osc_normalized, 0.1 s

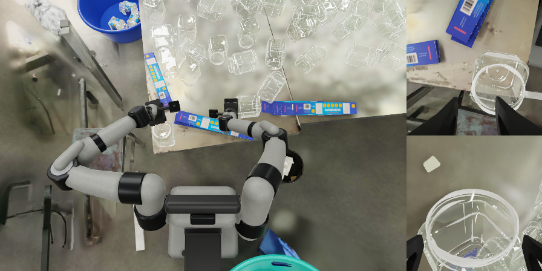R 517 -155 73, 59 -23 -77, 80 9 59, 88. L 400 181 259, 21 -21 -95, -96 -23 -17, 33. Camera -33 -3 1320, 31 0 -95, 0 -100 0

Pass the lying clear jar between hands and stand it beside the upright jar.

[0.007, 0.001, -0.008, 0.000, 0.000, 0.000, -1.00, 0.000, 0.000, 0.000, 0.000, 0.000, 0.000, 0.24]
